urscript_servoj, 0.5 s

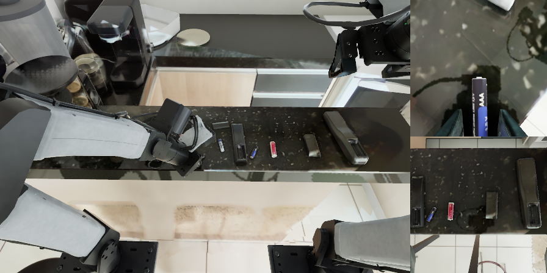R joints -12 77 97 -85 -7 -11, 272 -265 303, 46 3 -89, 2 -100 -2, 98. L joints -30 84 32 -9 9 16, 254 54 14, 34 -38 -86, -75 -66 0, 27. Camera -84 8 550, 62 3 -78, 3 -100 -1
servoj([-0.2089, 1.3397, 1.7017, -1.4756, -0.1232, -0.1961]) # right
rq_move(0) # right
servoj([-0.5180, 1.4716, 0.5570, -0.1497, 0.1617, 0.2859]) # left
rq_move(184) # left

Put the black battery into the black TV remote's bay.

servoj([-0.5174, 1.4795, 0.5522, -0.1579, 0.1535, 0.2789]) # left
rq_move(214) # left
